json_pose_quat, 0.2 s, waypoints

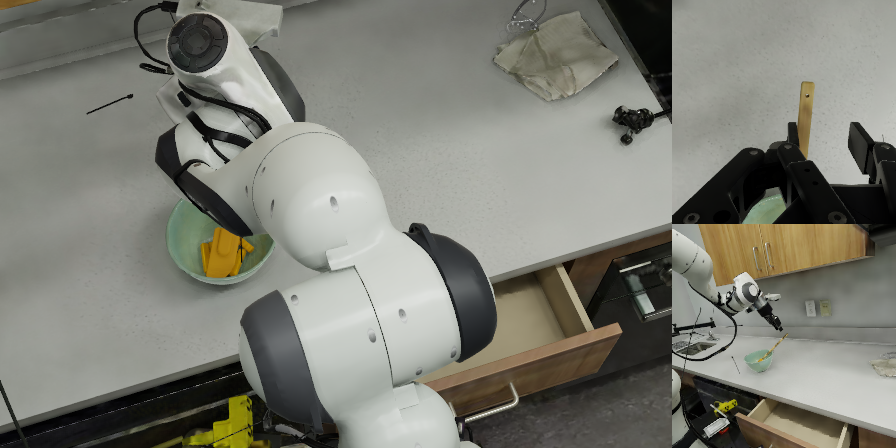R 582 231 397, 43 -4 -90, -8 -100 1, 42. Camera -255 37 1564, 48 4 -87, 8 -100 0
{"arm": {"position": [0.582, 0.231, 0.397], "rotation": [0.014, 0.974, -0.037, 0.222], "gripper": 0.042}}

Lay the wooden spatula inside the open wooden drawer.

{"arm": {"position": [0.576, 0.237, 0.392], "rotation": [0.008, 0.974, -0.039, 0.224]}}
